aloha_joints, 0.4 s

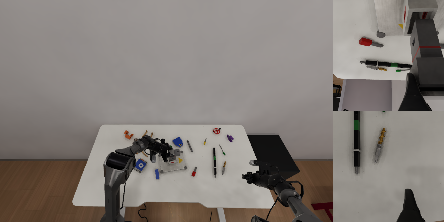R joints -24 68 -21 28 25 -37, 220 -357 185, 41 0 -91, -17 -98 -8, 38. L joints -16 119 -71 -60 42 -69, 380 61 146, 11 -66 -75, 99 16 1, 36. Camera -49 76 1019, 67 2 -75, 1 -100 -2
[-0.278, 2.085, -1.238, -1.051, 0.727, -1.208, 0.36, -0.415, 1.192, -0.374, 0.488, 0.438, -0.644, 0.39]

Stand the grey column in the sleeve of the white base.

[-0.283, 2.100, -1.230, -1.045, 0.709, -1.206, 0.00, -0.415, 1.192, -0.374, 0.488, 0.438, -0.644, 0.39]
